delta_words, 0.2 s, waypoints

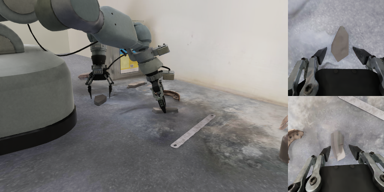R 80 361 889, 34 94 -3, -8 0 -100, 62. L -201 365 1031, 4 94 -34, -99 0 -10, 81. Camera 382, 0 33 94, 100 1 0

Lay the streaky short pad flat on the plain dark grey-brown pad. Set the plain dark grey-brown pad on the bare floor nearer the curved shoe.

R right 0 tipaway 0 open 1 L away 2 tipaway 0 close 1
